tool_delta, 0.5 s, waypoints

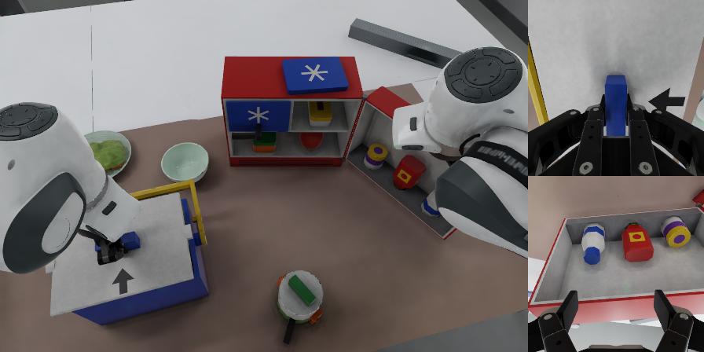R 352 538 400, 35 88 32, -60 -5 80, 80. L -271 607 246, -5 100 0, 27 1 -96, 23. Camera 834, 0 83 55, 100 0 0

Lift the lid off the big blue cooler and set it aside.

R533517542500475495499 L509580493499502500477
